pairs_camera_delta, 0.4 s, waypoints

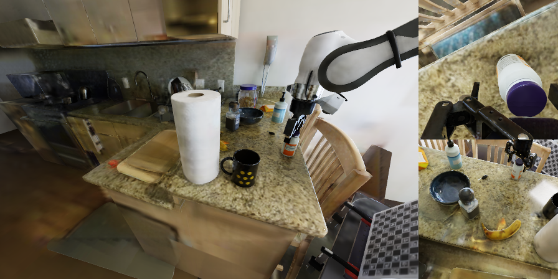R 336 -4 575, 3 85 53, -73 38 -57, 87. Camera 378, -2 -85 -53

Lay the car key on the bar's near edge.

position x=-3 y=-39 z=-21 rotation rx=-0.1 ry=-0.1 rz=-0.1
